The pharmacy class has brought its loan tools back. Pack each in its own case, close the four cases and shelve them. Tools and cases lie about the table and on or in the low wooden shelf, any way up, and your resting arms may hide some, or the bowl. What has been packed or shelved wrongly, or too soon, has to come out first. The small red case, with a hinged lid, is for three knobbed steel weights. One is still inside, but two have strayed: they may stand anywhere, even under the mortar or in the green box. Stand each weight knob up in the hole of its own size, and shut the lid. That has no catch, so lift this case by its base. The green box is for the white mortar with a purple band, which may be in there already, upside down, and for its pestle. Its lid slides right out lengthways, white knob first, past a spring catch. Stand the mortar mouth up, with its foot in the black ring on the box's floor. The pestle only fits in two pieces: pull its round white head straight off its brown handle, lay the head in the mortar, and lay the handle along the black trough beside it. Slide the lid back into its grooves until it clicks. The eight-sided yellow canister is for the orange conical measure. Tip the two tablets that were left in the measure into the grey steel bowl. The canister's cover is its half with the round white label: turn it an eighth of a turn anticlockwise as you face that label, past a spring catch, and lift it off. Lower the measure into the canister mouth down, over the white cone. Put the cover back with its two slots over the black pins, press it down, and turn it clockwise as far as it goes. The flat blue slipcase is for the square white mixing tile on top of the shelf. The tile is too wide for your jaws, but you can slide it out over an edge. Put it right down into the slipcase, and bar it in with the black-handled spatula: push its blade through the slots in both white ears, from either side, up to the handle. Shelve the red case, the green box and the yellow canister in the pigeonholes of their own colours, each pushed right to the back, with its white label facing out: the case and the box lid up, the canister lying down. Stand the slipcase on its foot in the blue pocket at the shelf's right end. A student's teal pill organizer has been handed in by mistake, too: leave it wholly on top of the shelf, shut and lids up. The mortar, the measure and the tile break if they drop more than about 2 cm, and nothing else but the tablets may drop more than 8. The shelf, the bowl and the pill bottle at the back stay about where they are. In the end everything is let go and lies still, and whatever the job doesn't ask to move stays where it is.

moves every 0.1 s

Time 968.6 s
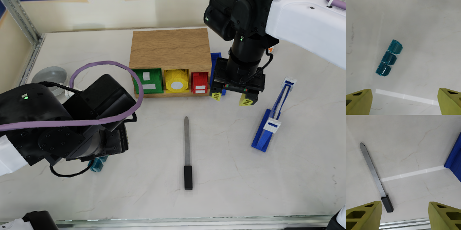C557 R529617336494600499596506473044 L455618311487590543598503522063

R539479500503501497500 L513514487505493510500
R544478502503502498500 L521518484506496512500
R539480500503501498500 L511515488505496511500
R539480499504501498500 L511511491509496509500
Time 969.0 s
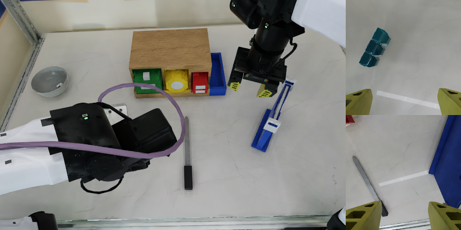C557 R539614339493600501594507467044 L465623306482587545597508521063

R539482498504501497500 L515509492512498507500
R544482500504503497500 L524512489513500508500
R537483499504502497500 L517509494511499507500
R535484499504503497500 L520507497514500504500
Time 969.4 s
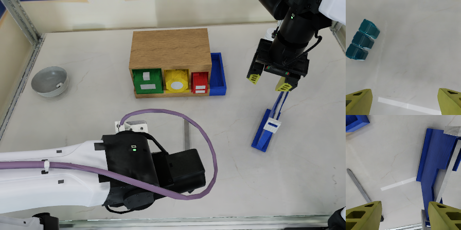C557 R550613343494600504592507461044 L473628301479583552597513519063

R534485498504504497500 L526504498517501502500
R538485499504506497500 L535505494519504501500
R532486498504504497500 L525502498515503501500
R524489496503504497500 L524501499516504499500
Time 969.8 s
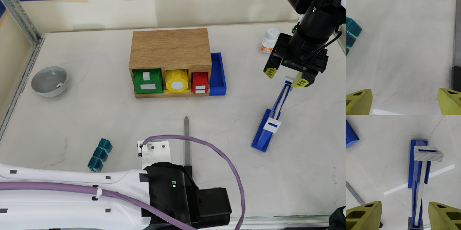C557 R559612345494600505588507453044 L482632297482576562598511516063

R517492494503504496500 L528501499518505498500
R516494494502504496500 L531504496518507499500
R514496495501503496500 L534506494519509497500
R511497496500502497500 L532504496519509495500
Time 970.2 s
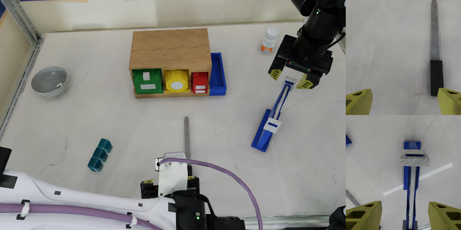C557 R562613344496600504587505451044 L492636294490568572599506509063

R507498495499501497500 L529502498518508495500
R505501495498500496500 L525503500516507496500
R505504495497500496500 L520503503515506498500
R505506495496500496500 L517503503513506498500
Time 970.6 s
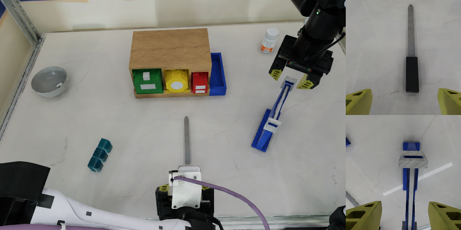C557 R563614345496600503587505451044 L500639292499561579600498502063

R505505495496500496500 L511501503511504500500
R505502494497500496500 L504502506509503502500
R505499494498500497500 L498504508508503505500
R505498493499500497500 L496506510507503506500
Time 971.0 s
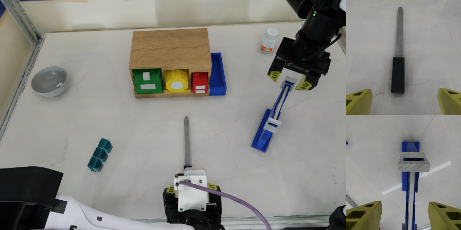C557 R562615345497600501587503450044 L504640292504558581600492500063

R505498494499500497500 L493506509506502508500
R505498493499500497500 L491506510506501508500
R505498494499500497500 L490506512506501508500
R504498494 L488507513506500508500
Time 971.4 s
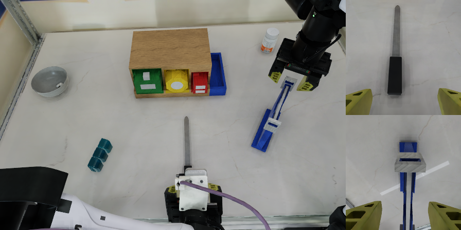C557 R563616344499600500587501450044 L505642293506558582600492499063

R502497495 L488506512506500509500
R501497496 L489503509506500509500
R500497498 L489502508506501509500
R500496499 L489501508506501509500
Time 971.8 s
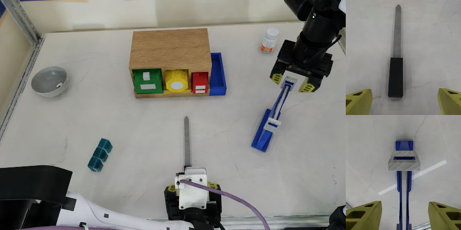C557 R564616343500600499587499450044 L505643294505557582600492499063

R499496500 L489501507506501508500
R499496500 L488501507506500508500
R499497500 L490501506505500508500
R500497500 L492501505503500506500
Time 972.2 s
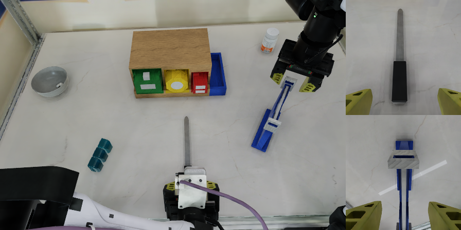C557 R564615343500600500587500450044 L504643295503554584600496499063

L494499503502500505500
L495499501501500503500
L496500500
L498500499
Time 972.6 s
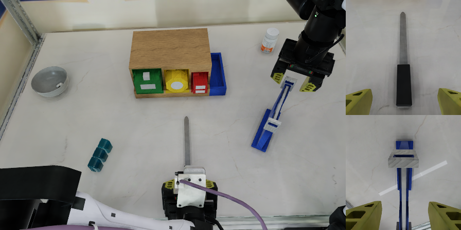C557 R564615343500600500587500450044 L502643296502553585600499499063

hold
hold
hold
hold
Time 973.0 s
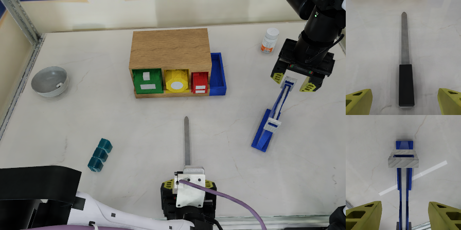C557 R564615343500600500587500450044 L502643296501553585600500499063

hold
R497507506503500501500 L502506504498501500500
R494513511507499502500 L504512509497501500500
R494519512507499502500 L505517514497500499500
R494521515508499502500 L507520517497500497500
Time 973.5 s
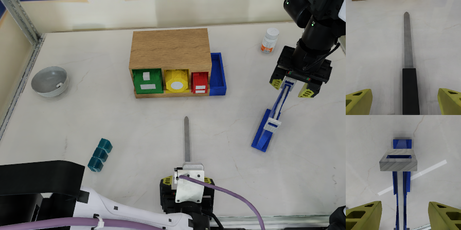C557 R564619342500600499587500450044 L501645299499553585600503499063

R495520514506499502500 L508520515497501496500
R496519512505499501500 L509518512497501496500
R496512512505500501500 L511513507497501495500
R497511510504500501500 L512511505498501495500
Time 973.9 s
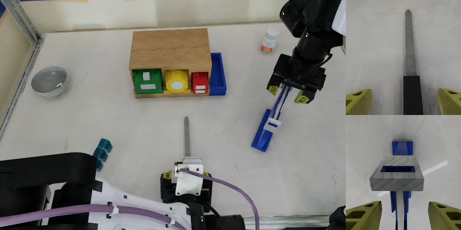C557 R564625342500600499587500450044 L501649303499553585600504500063

R497510509503500501500 L510510503498501495500
R498511506501500500500 L508510504498501495500
R499511506 L507509504498501496500
R499510507 L507507503498501496500
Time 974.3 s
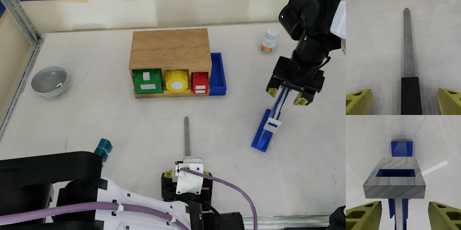C557 R564627341500600498587499450044 L501650305499553585600503499063

R498509507 L507507504498500496500
R498506508 L506509505498500495500
R498505509 L505509506498499496500
R498505508 L505508504498500496500
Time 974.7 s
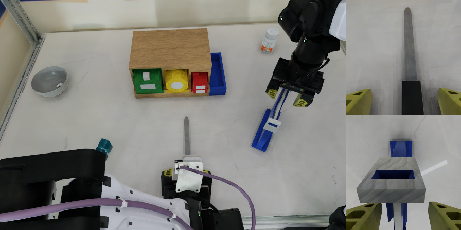C557 R564627341500600498587499450044 L500652306498552585600503500063

R498505508 L507506502498500495500
R498505507 L508504501498501495500
R499504505 L507504500498500495500
R499503503 L507504500498500496500
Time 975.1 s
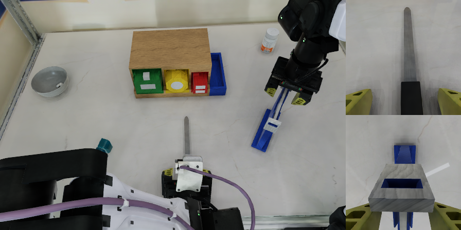C557 R564627343499600501587501450044 L501652306499552585600503499063

R500503501 L507504500498500496500
R500503500 L506504500498500496500
R500503499 L505503500498500497500
R500503499 L504502500
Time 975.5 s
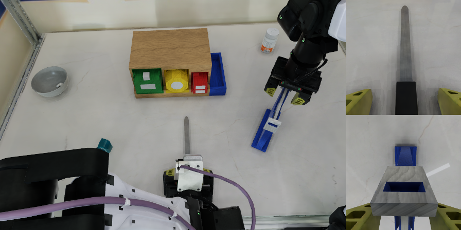C557 R564628343500600501587501450044 L502653306500553585600500500063

R500502499 L502501499
hold
hold
hold
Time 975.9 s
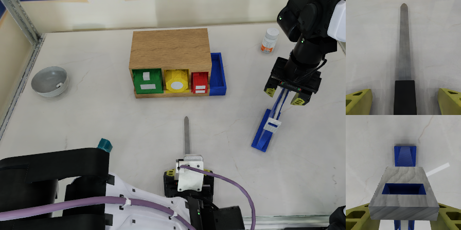C557 R564628343500600501587501450044 L502653306501554584600499500063

hold
R500500500499500500460 L500499500500500500460
R500500500499500500460 L500499500500500500460
R500500500499500500478 L500499500500500500460
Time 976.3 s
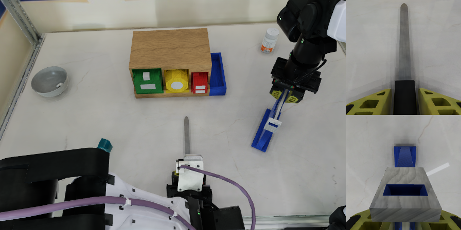C557 R564628343500600501587500450015 L502653306501554584600499500023

R500500500499500500487 L501499500500500500475
R500500500499500500486 L501499500500500500480
R500500500499500500486 L500499500500500500480
L500499500500500500480
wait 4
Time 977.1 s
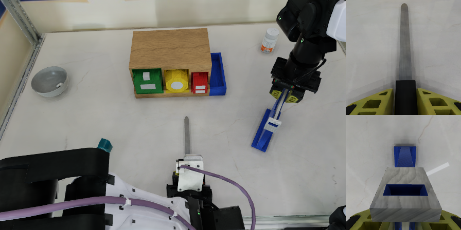C557 R564628344500600500587500450015 L502653306501554584600499500021

hold
hold
hold
L504483499500502500490
L507467497
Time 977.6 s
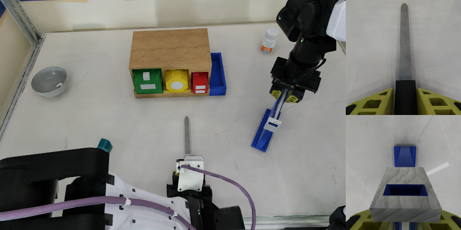C557 R564628344500600500587500450015 L502652306500554584600501499021

L507452494501506501490
L505442492502509500490
L505442483502512501490
L509446474502514502490
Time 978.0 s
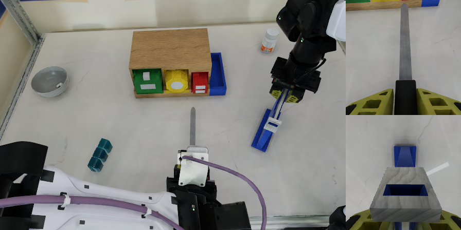C557 R564628344500600500587500450015 L505637304507554584600499492021

L518453462502515502490
L524456456502515501490
L524464457502514500490
L521471461503512499490
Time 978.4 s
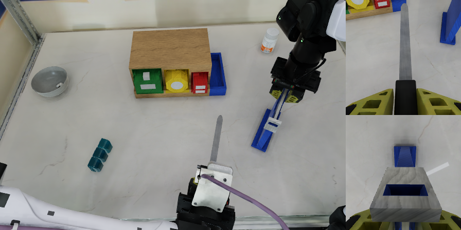C557 R564628344500600500587500450015 L513627291520554582597500476021

L517477467503510499490
L518481468503511499490
L518485470504511499490
L517489473504511500490
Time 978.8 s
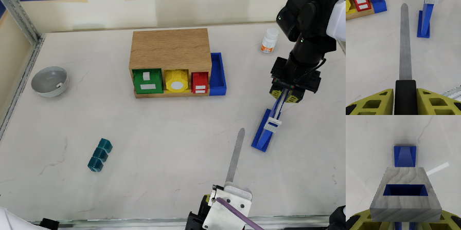C557 R564628344500600500587500450015 L519622279532554578593499463021

L516492478504510500490
L517493484504510499490
L518493488504512498490
L516494492503509497490
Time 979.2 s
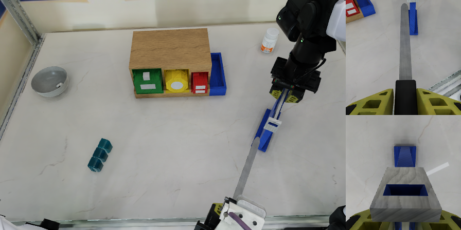C557 R564628344500600500587500450015 L522621275537553576589503455021

L513495497502506496490
L509495501501503495490
L508496504500502495490
L506497504499501495490
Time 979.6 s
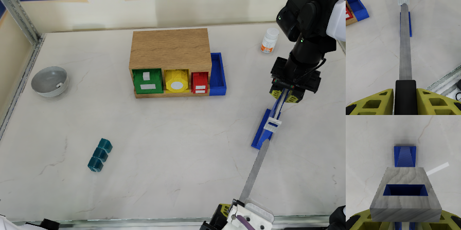C557 R564628344500600500587500450015 L525621275541552575586505450021

L505496506499500495490
L505496508499499494490
L505496508499499494490
L505496506499500494490
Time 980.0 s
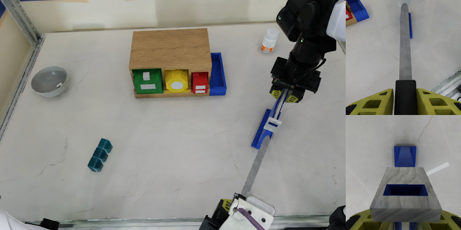C557 R564628344500600500587500450015 L526621277540552575587504450021

L504496503499500495490
L503496501500500495490
L503495500500500495490
L503495500500500495490
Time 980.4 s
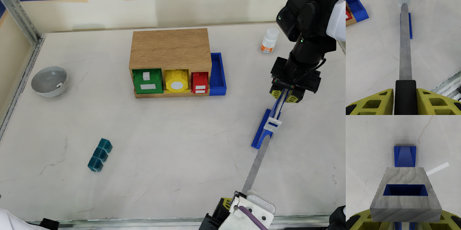C557 R564628344500600500587500450015 L526621278541552575587504450021

L503495501500500495490
L502495501500500495490
L501495501500500496490
L501494501500499497490
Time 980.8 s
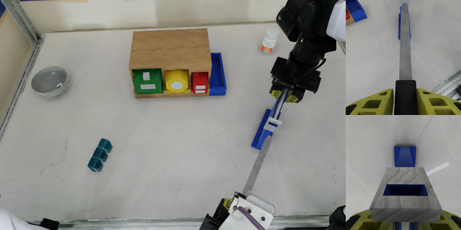C557 R564628344500600500587500450015 L526622277542552575586502450021

L500493501
L500495501
L500496501
L500497501
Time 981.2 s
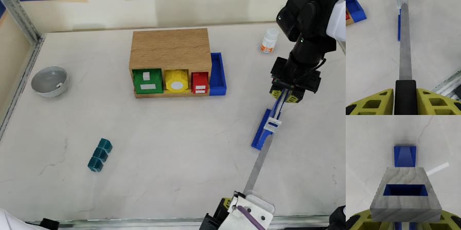C557 R564628344500600500587500450015 L527621277543551574586501450021

L500497501
L500497501
L500497501
L500497501
L500497501
L500498501
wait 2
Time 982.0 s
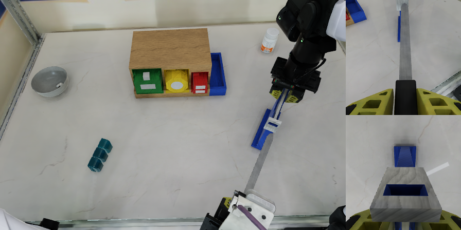C557 R564628344500600500587500450015 L527620278543551575587500450021

hold
hold
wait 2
L501500502
L502499505
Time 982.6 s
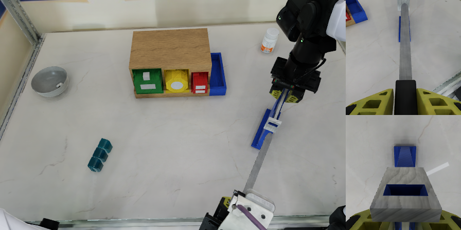C557 R564628344500600500587500450015 L526620278542551575587501451021

L503499506500501500490
L504498507
L505498506
L506498504
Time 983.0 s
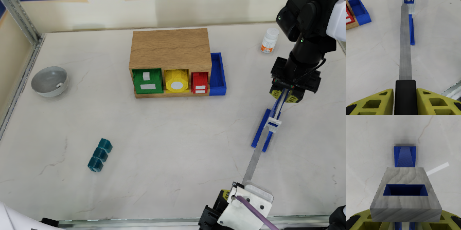C557 R564628344500600500587500450015 L526619281540551576588501452021

L506500501499503499490
L506501498499503499490
L505502496498503499490
L505503496498503499490
L505503496498503499490
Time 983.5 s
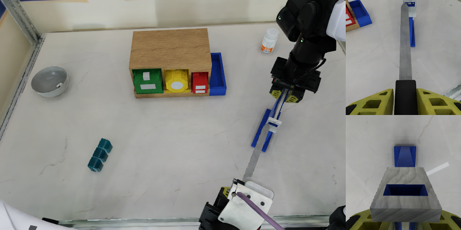C557 R564628344500600500587500450015 L527619282540550577588501453021

L505503496498503499490
L504503496498503500490
L503504497498503500490
L501504498
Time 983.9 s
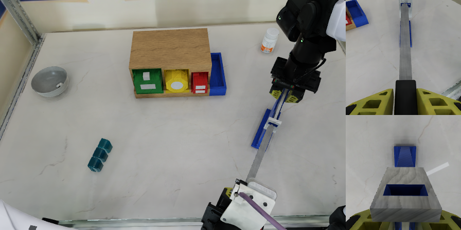C557 R564628344500600500587500450015 L528618282543550575587499451021

L500504498
L498504500
L498503500
L498502500
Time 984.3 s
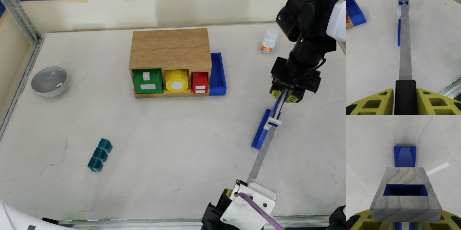C557 R564628344500600500587500450015 L528619281543551574587499450021

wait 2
L500501503
L502501506501500501490
L503500508
L505500508
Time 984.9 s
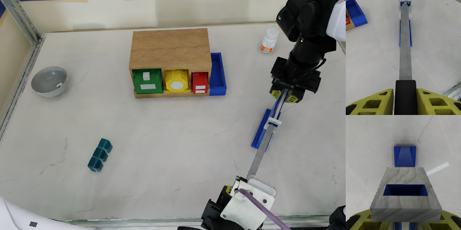C557 R564628344500600500587500450015 L528619283543551575587500450021

L505500506
L505501505
L506500507
L507500508
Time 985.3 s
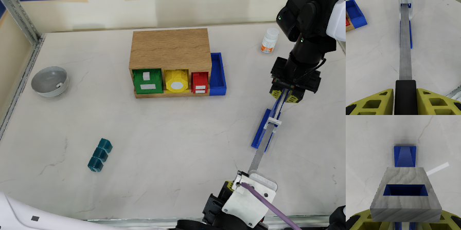C557 R564628344500600500587500450015 L529619285543551574587500450021

L507501506
L507501506
L507501508
L508501509
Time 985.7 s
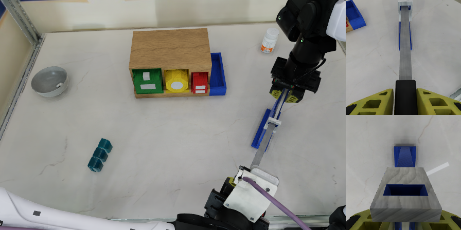C557 R564628344500600500587500450015 L530619287543552574586500449021

L508501508
L508502509
L508502509
L509502510
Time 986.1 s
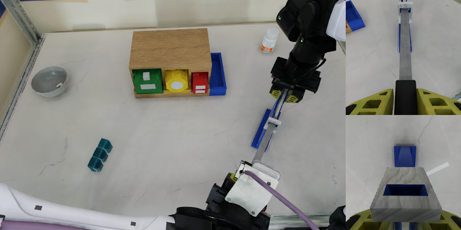C557 R564628344500600500587500450015 L531619289544552573586500449021

L509502509
L509502510
L510502511
L511502512
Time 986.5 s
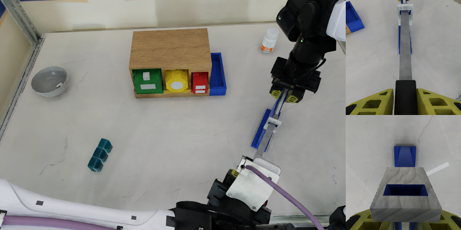C557 R564628344500600500587500450015 L531619290544552573585500448021

L511502511
L511502511502498500490
L512502512502498500490
L512502513
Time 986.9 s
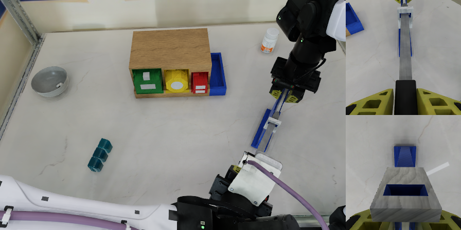C557 R564628344500600500586500450015 L532619292544552573585500448021

L511502512
L511502511
L512502512
L513502513502497499490
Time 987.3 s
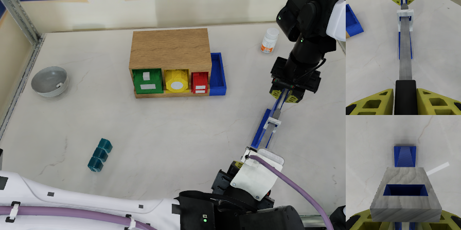C557 R564628344500600500586500450015 L534619294544552573585500448021

L512502512502498499490
L511501512
L511501512
L512502513
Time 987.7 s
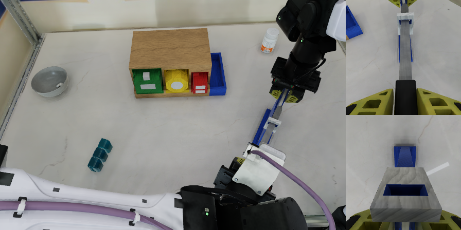C557 R564628344500600500586500450015 L535619296545552573585500448021

L512502513501497499490
L512502513501497499490
L512501513501497499490
L512502514502497499490
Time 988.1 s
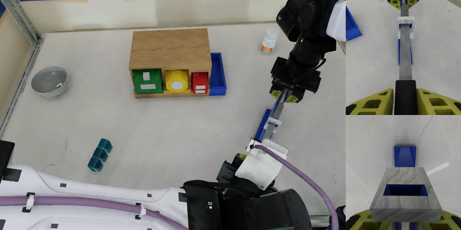C557 R564628344500600500587500450015 L536619298545552573585500448021

L511502513502497499490
L511502513
L511501514
L511501515
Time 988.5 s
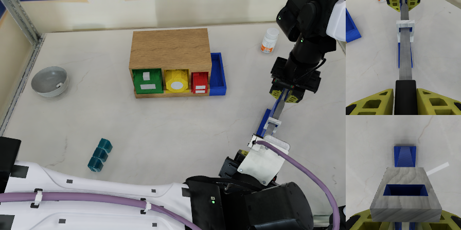C557 R564628344500600500587500450015 L538619300545552573585500448021

L511501514
L511502514
L511502515
L511502516502498499490
